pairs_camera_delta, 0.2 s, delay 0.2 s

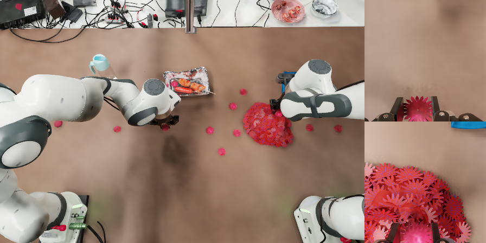R 444 -46 1074, 1 38 93, 100 7 -4, 37. L -80 19 1093, 4 38 92, 100 -1 -4, 34. Camera 1070, -2 -36 -93

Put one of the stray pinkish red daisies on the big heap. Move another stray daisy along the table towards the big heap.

R: position x=-46 y=+25 z=+5 rotation rx=+1.2 ry=+1.2 rz=+1.0 grip=-37 | L: position x=+28 y=+4 z=+25 rotation rx=-0.9 ry=-1.2 rz=-0.1 grip=-34
